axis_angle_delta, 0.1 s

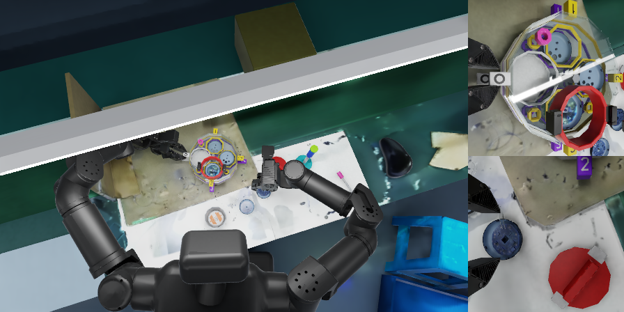R 372 -169 49, 0 0 -100, 0 -100 0, 59. L 495 189 78, 0 -55 -84, -100 1 0, 23. Camera 76 -48 1329, 32 1 -95, 6 -100 1

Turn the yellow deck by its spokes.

right position: 0.0 0.0 0.0; gripper: 5.9
left position: 0.0 0.0 0.0; rotation: 0.51 -0.86 -0.05 0.3; gripper: 2.2
